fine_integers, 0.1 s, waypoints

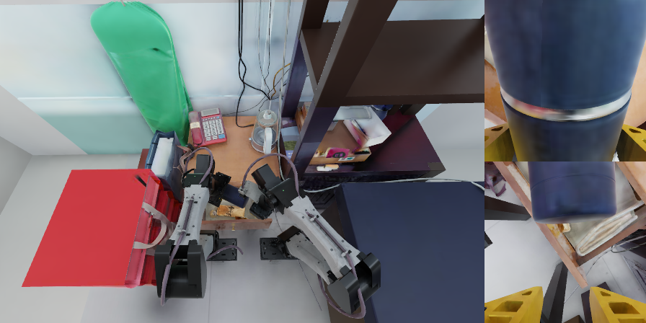R 132 -36 480, 12 27 -96, 84 -54 -4, 32. L 211 99 445, 26 -28 -92, 84 -40 36, 66. Camera -95 24 1236, 48 0 -88, -1 -100 0
13223,-3625,48020,-25855,-14072,-3513,3168,21108,9923,44464,23430,14438,1039,6591

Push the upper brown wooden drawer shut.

10022,-4740,43501,-27096,-15924,-1357,683,19035,10777,40453,22880,19406,1108,5578
